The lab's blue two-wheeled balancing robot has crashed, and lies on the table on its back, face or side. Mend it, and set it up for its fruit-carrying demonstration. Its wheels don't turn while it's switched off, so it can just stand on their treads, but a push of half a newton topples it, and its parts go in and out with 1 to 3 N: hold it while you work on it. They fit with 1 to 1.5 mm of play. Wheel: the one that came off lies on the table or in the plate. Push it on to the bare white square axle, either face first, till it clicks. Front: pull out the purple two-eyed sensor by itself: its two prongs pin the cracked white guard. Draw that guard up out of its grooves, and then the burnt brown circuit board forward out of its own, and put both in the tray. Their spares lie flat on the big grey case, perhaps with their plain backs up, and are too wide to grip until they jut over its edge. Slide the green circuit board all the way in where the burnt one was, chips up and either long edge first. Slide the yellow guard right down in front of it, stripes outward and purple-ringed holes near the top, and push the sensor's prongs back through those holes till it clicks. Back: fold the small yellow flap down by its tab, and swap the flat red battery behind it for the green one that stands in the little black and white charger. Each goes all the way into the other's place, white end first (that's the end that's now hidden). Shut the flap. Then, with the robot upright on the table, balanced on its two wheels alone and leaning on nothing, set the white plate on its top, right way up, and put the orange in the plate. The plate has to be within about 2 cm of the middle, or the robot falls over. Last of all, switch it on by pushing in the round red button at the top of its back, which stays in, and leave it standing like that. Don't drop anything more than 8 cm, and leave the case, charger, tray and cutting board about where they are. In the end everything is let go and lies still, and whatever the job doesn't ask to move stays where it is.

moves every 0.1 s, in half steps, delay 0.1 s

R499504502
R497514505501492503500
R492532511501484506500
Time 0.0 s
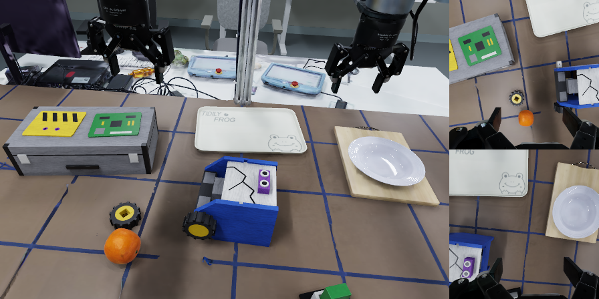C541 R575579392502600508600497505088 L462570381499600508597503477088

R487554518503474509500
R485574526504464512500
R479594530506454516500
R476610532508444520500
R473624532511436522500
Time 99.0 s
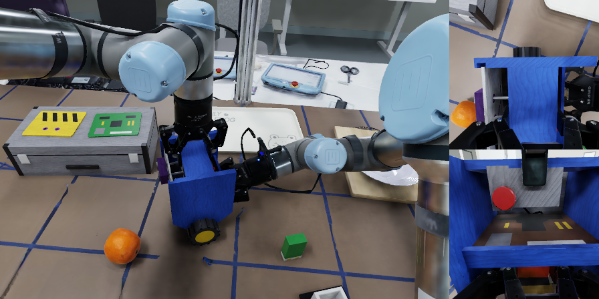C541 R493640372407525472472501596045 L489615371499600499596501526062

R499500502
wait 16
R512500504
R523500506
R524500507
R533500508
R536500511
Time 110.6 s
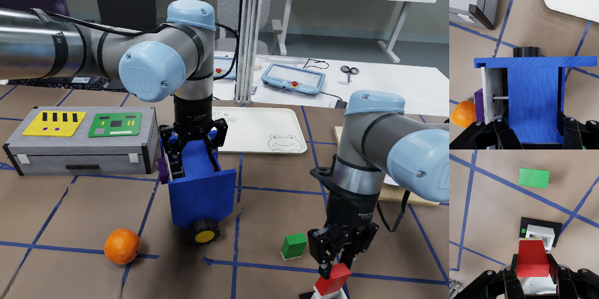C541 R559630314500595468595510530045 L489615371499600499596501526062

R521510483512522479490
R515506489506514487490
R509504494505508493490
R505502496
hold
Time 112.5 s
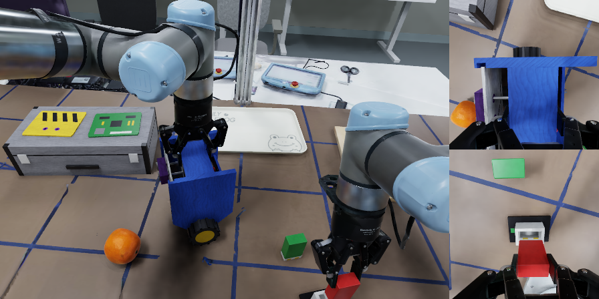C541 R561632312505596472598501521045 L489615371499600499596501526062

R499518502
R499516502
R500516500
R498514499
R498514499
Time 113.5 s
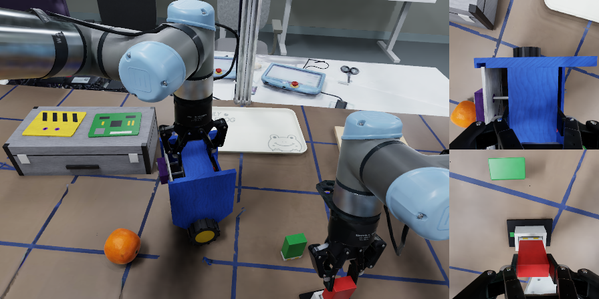C541 R561636313505596472598501521045 L489615371499600499596501526062

R500508500
R500510500
R501510498
R499510497
R499510497
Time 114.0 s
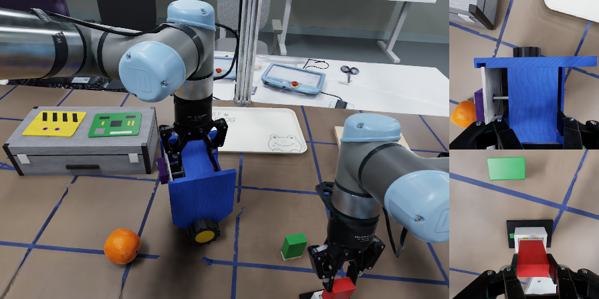C541 R561637313505596472598501521045 L489615371499600499596501526062

R500510500
R500508500
R500506500
hold
hold
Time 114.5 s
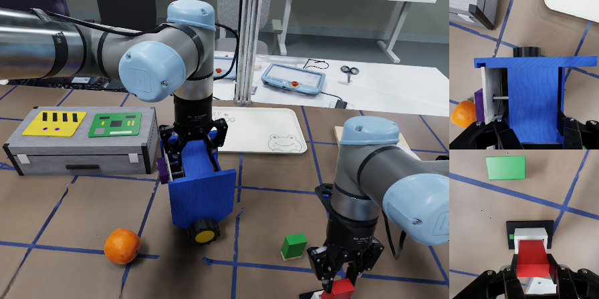C541 R561639313505596472598501521045 L489615371499600499596501526062

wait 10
R500502500
R500506500
R500510500
R500512500
R500514500
R500512500501500498490
R500512500
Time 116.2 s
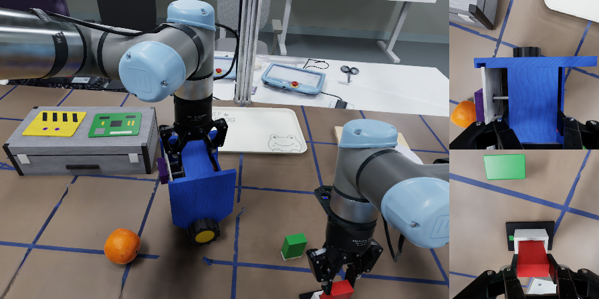C541 R561640313505596472598501521045 L489615371499600499596501526062

R500510500
R501510498
R501510498
R500510500
R500508500
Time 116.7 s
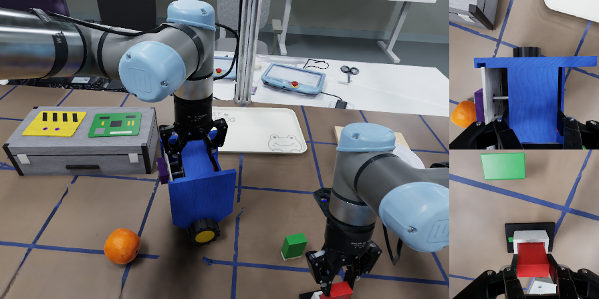C541 R561642312506596473598500521045 L489615371499600499596501526062

R500508500
R500508500
R500510500
R500510500
R500510500
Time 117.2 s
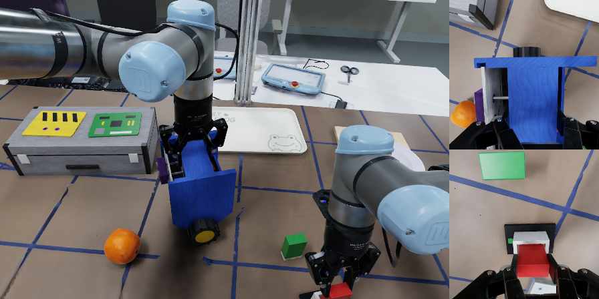C541 R561643313506596473598500521045 L489615371499600499596501526062

R500508500
R500506500
hold
hold
hold
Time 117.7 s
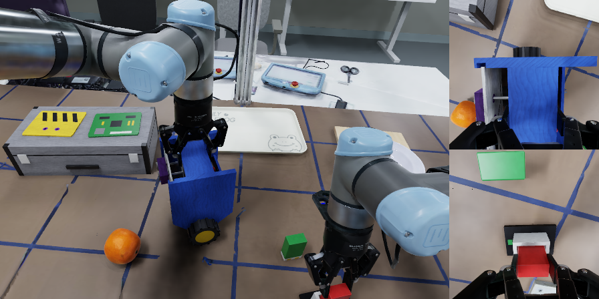C541 R561644313506596473598500521045 L489615371499600499596501526062

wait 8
R499502497
R499502497498500499523
R499502497498500499523
R499502497498500499523
R499502497498500499523
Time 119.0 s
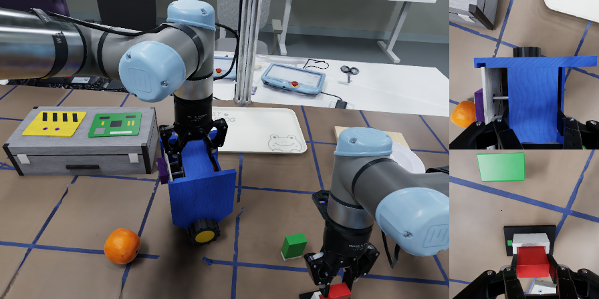C541 R561644313506596473598500521048 L489615371499600499596501526062

R499500497500500500517
hold
hold
hold
hold
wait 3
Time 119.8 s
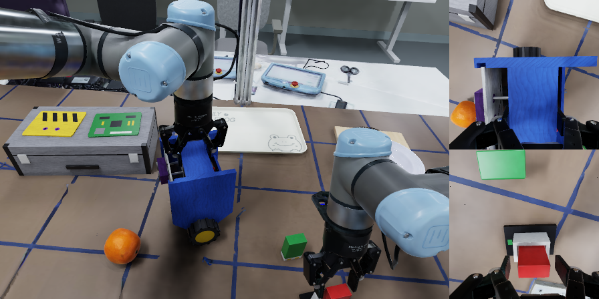C541 R561644312506596473598500521068 L489615371499600499596501526062

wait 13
R499478502
R501438503
R500416500
R500426500
R500446500
R500468500
R500482500
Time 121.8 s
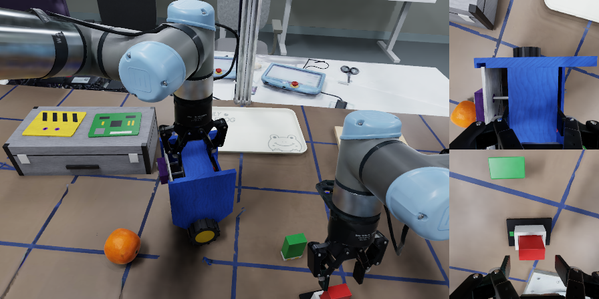C541 R561635312506596473598500521068 L489615371499600499596501526062

R500490500
R500494500
hold
hold
hold
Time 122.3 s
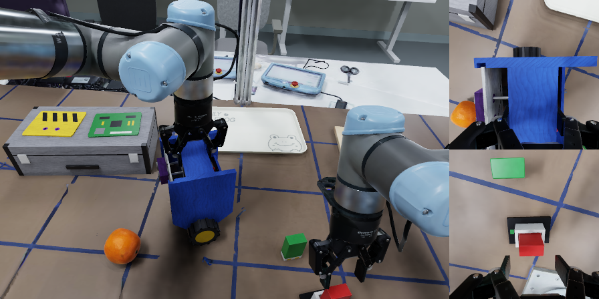C541 R561633312506596473598500521068 L489615371499600499596501526062

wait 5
R492500519
R474498562
R448500620502498501500
R422508668
R407520686504498501500
R415526665
